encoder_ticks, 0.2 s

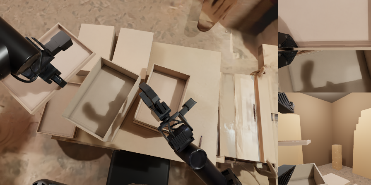R joints -12 -28 42 -133 -114 -7 -25, 431 91 462, 65 76 0, 0 0 -100, 103. L joints 14 139 15 -101 103 70 -28, 392 401 447, 1 2 -100, -50 -86 -3, 6. Camera 215 49 1096, 28 5 -96, 18 -98 0
1912,1734,2522,532,752,1966,1762,103,2202,3629,2219,895,3224,2840,1734,6

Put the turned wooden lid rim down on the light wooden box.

1912,1734,2522,532,752,1966,1762,103,2285,3712,2359,901,3146,2804,1647,0
